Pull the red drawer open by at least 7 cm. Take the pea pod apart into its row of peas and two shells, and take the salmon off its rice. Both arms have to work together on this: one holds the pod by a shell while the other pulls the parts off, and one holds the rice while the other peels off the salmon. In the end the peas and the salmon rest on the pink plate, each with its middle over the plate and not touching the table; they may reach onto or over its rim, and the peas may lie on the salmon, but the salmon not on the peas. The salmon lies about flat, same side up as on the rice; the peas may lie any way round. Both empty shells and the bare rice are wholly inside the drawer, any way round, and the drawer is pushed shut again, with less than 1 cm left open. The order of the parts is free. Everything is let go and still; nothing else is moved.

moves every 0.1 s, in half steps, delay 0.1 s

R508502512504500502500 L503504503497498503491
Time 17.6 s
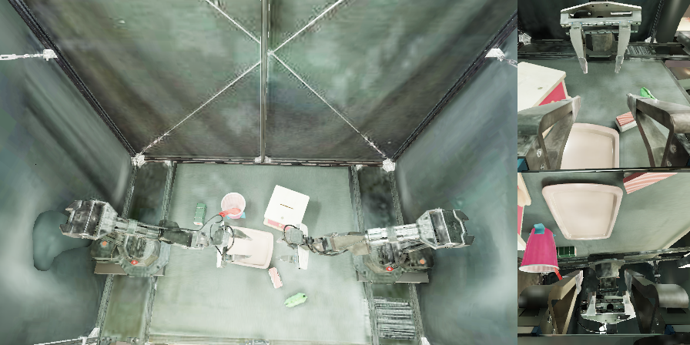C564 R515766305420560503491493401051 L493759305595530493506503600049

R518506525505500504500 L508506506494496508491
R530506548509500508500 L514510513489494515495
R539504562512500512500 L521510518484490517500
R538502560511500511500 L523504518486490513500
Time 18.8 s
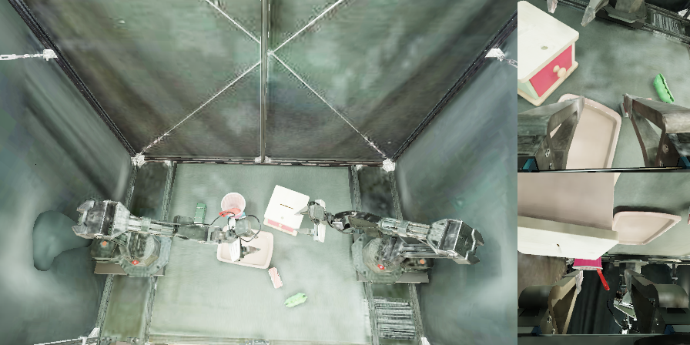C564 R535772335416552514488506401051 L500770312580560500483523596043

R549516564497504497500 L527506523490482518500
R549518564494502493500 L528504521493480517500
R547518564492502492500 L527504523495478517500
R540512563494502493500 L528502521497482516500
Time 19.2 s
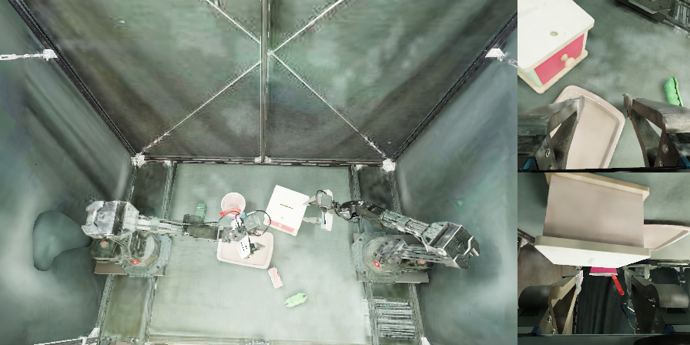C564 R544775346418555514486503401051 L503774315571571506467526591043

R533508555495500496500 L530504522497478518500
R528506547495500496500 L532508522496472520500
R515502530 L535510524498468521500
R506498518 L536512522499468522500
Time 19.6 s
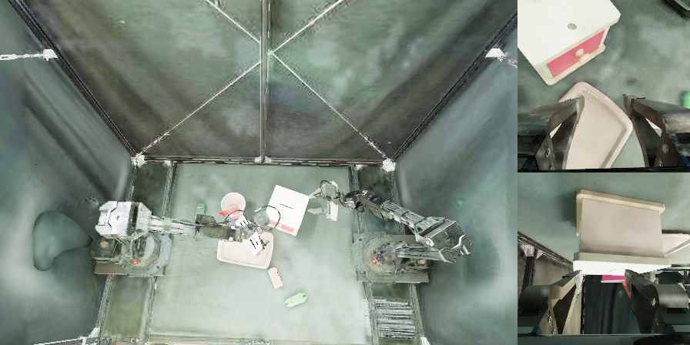C564 R550778354420558512485500401051 L508780321555582516446521581043

R499496508 L536510518501468518500
R497494507 L535510519504466517500
R497494507 L533508519506464516500
R496494505 L533504519507464514500
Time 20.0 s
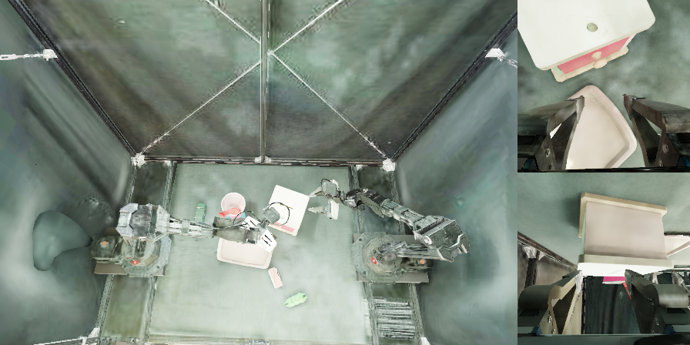C564 R550777354420558512486500401051 L512785324541587526429513569043

R498496506 L533502519509464510500
R498496504 L530498515510468507500
R499498502 L527492514510476502500
L523490508509480499500
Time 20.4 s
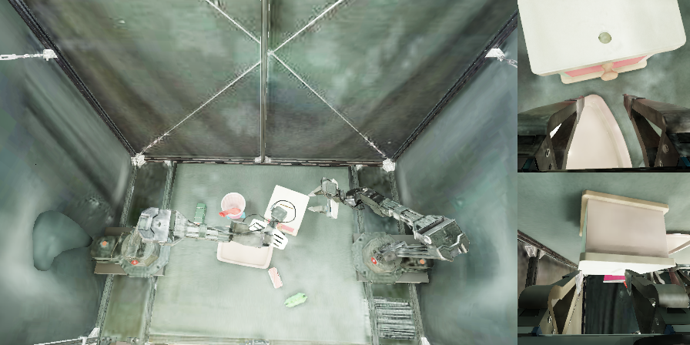C564 R549777354419558512486500401051 L515789328527589537415503553043

L521486507507482499500
L521484507507484499500
L522482505508484497500
L517482501506490496500
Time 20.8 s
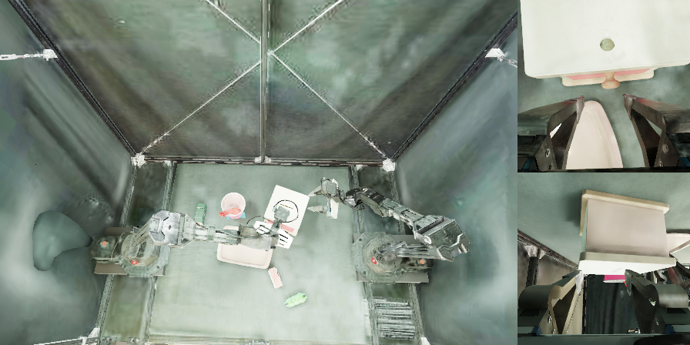C564 R549777354419558512485500401051 L517792330520588544410499543043

L517478501504490495500
L518478503504488495500
L516478503504492495500
L513476501502496494500
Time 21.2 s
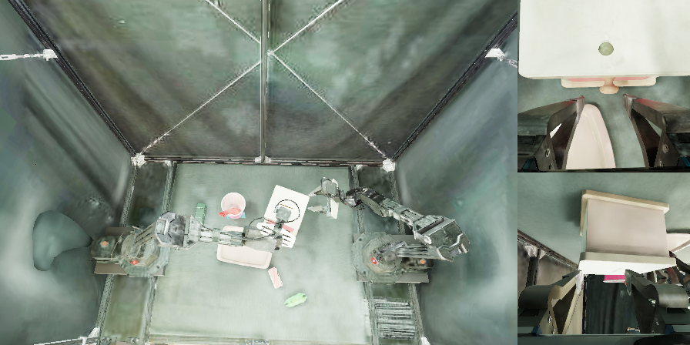C564 R549777354419558512485500401051 L518793331516587546408497538043

L512472498501498494500
L512472497501498492500
L511474496501500492500
L510474498502500494500
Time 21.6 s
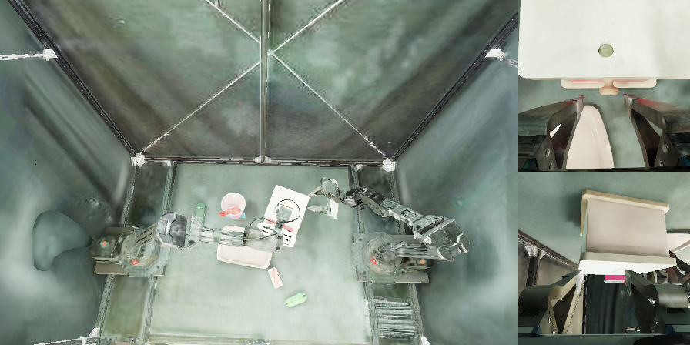C564 R549777354419558512485500401051 L518793331516587546407498538043

L509474495
L508478497
L504484500
L504486502
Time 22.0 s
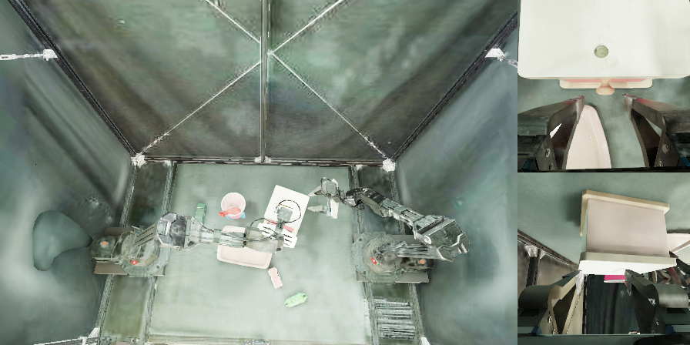C564 R549777354419558512485500401051 L519791330518587547407498538043

L502490501
L501496503
hold
hold
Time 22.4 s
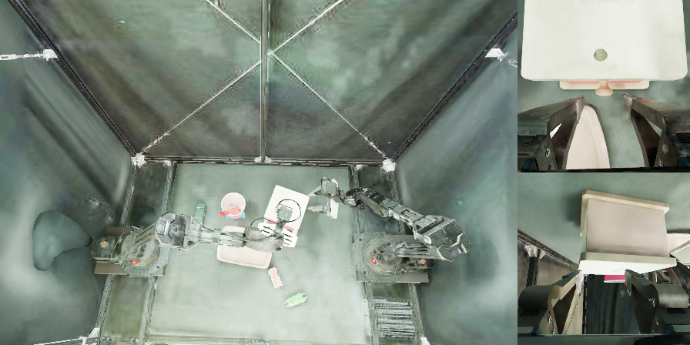C564 R549777354419558512485500401051 L520790330518586547407499538043

hold
R496500500 L498504504
R491502501 L498510506
R488504502 L498516506
R483504499498498499500 L495522507
R483504499 L490526509498498504500
R483504499 L488530512499498506500
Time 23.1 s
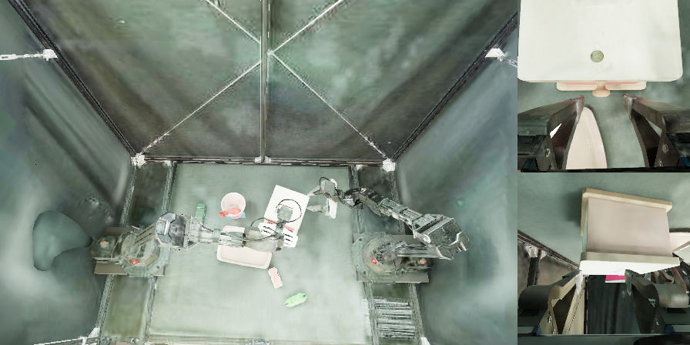C564 R547777355420558512484500401051 L520790330520586547408501538043

R483504499 L486534513499498506500
R483506499 L489536515499498506500
R483508499 L492540514499498506500
R482508501 L494540515499500506500
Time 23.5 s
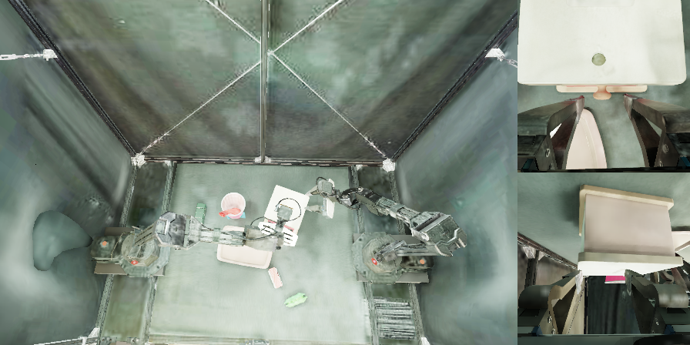C564 R545778355420558512484499401051 L521791332520586546407501538043

R482510501 L496538514
R486508498 L496534514
R490504498 L496530509
R494502498 L495524507
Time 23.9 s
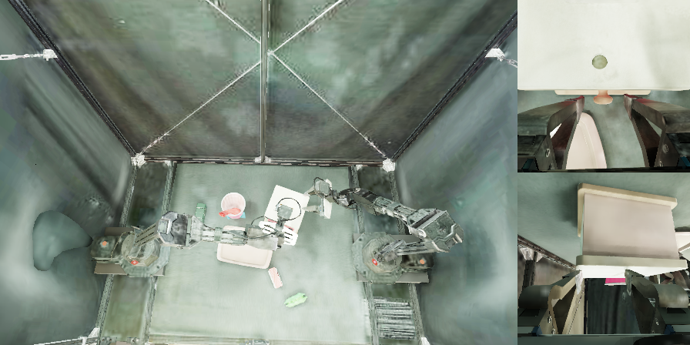C564 R543780355420558512484499401051 L521793332520586546407501537043

R496502498 L495522507
R496500498 L495522507
R496500498 L495522507
R496500498 L496516505
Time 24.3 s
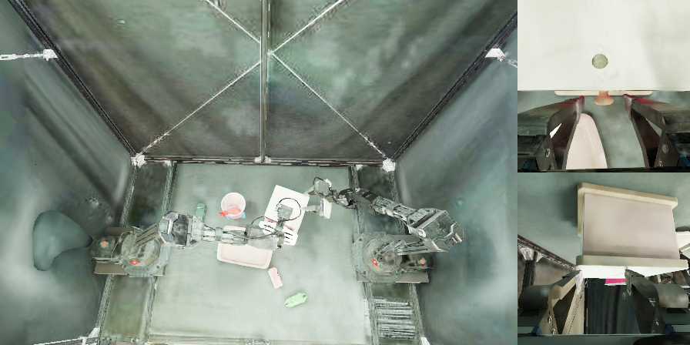C564 R543780355420558512484499401051 L520795333518587546407500538043

L498510504
L497504501
L498502499
hold
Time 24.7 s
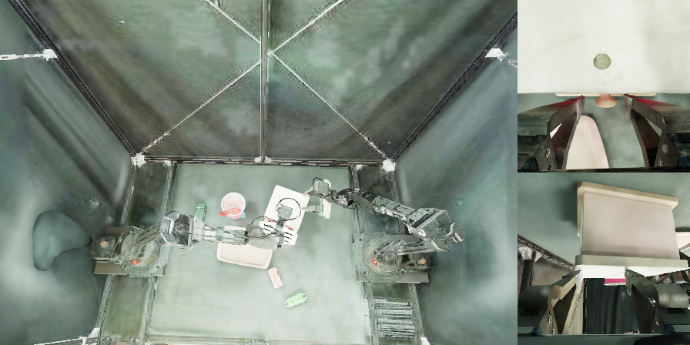C564 R543780355420558512485499401051 L520796333518587546407499538043

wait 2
L498502499500500500468
L498502499500498500468
L499500502500498500481
L498500499500500500490
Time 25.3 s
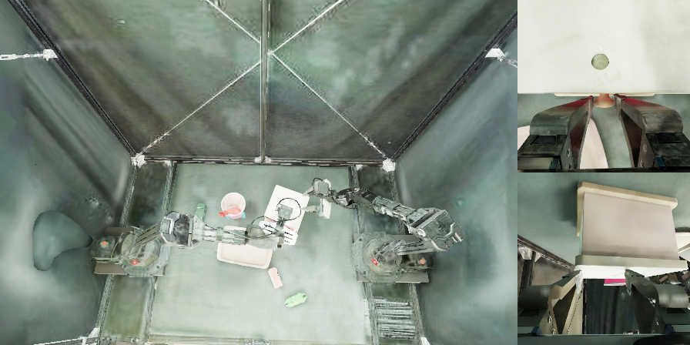C564 R543780355420558512485499401051 L520796333518587546407500538022

L500500500500500500490
L498500499500500500490
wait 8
L502500501
L502500501
R502500505 L503500508
R504500511 L505502513
R508502517 L507502520
R508504521 L509502525
R508510517 L508500523
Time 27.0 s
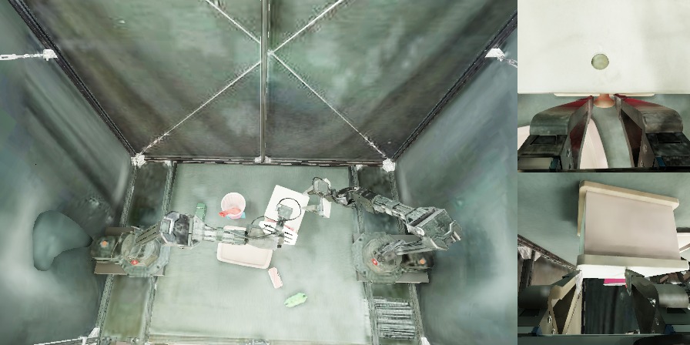C564 R543780356419558511486499401051 L521796333518587546407500538022

R507516509 L507502520
R508520506 L497502497
R508520506 L489502476
R511520505 L482502455
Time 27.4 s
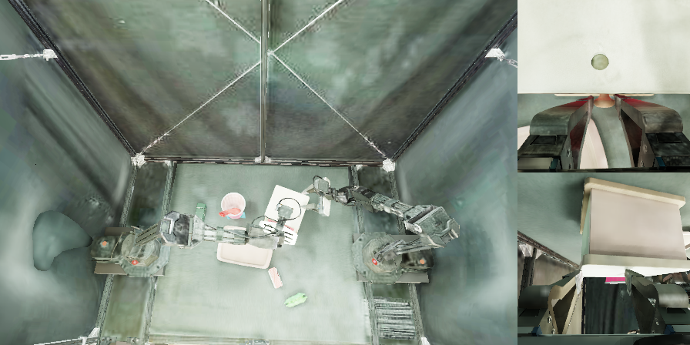C564 R542780358418556511486500401051 L520796333519587546407500538022

R512520503 L476500444
R513520501 L481500448
R513518501 L482500455
R513520501 L486500461
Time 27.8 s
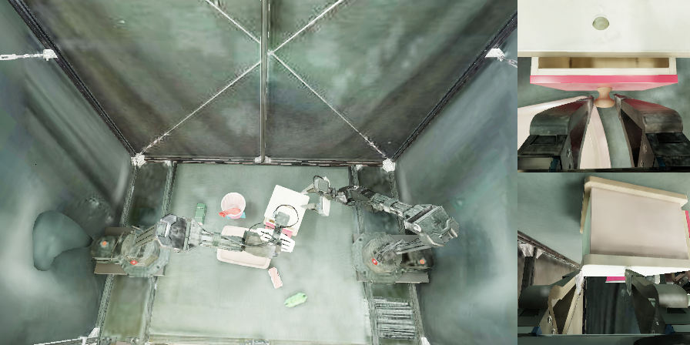C564 R542780358418556511486500401051 L517796325519586547407500537022

R513518501 L488500467
R513520501 L490502472
R513520501 L490502474
R513520501 L490500472
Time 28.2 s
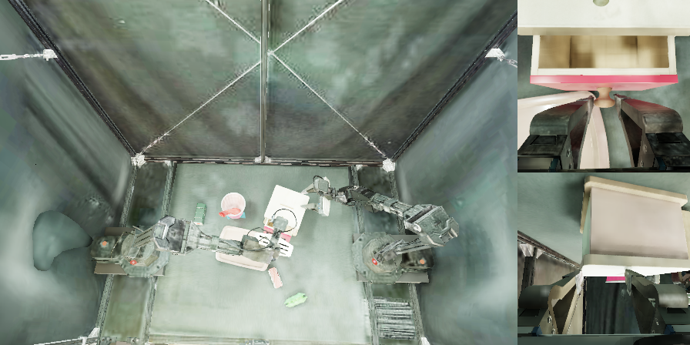C564 R542780358418556511486500401051 L516796322519586547407500537022

R513520501 L490502472
R513520501 L491502475
R513520501 L492500473
R513520501 L492502477
